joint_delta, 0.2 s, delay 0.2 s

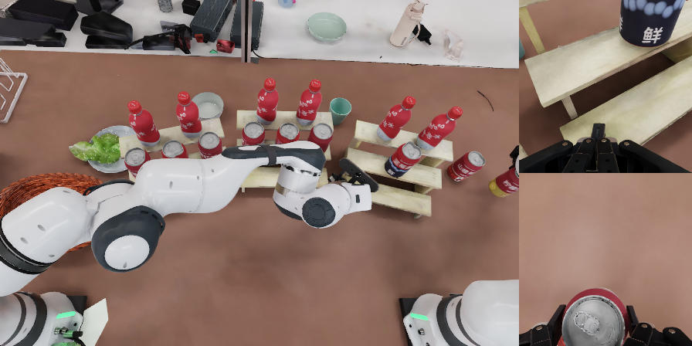R joints -12 4 -25 -145 -27 159 67, 400 -836 128, 5 -31 -95, -98 -20 1, 67. L joints -52 77 -35 -49 87 147 -69, 384 -325 72, 50 -51 -70, -71 -70 0, 0. Camera -4 12 938, 44 -5 -90, 0 -100 5

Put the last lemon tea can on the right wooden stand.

R559280523397481392257460 L497508503506502504498500
